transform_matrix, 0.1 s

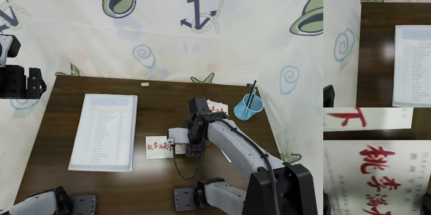R 202 -208 30, 9 1 -100, 100 -1 9, 89. L 269 276 309, 46 1 -89, 0 -100 -2, 98. Camera -3 -5 706, 47 -14 -87, -7 -99 12
right matrix: 0.007 0.996 0.092 0.202 1.000 -0.007 0.006 -0.208 0.007 0.092 -0.996 0.030; gripper: 0.089
left matrix: 0.887 -0.002 0.463 0.269 -0.009 -1.000 0.013 0.276 0.463 -0.016 -0.886 0.309; gripper: 0.098

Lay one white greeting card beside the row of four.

right matrix: 0.004 0.998 0.068 0.199 1.000 -0.005 0.006 -0.208 0.007 0.068 -0.998 0.025; gripper: 0.082
left matrix: 0.886 -0.002 0.463 0.269 -0.009 -1.000 0.013 0.276 0.463 -0.016 -0.886 0.309
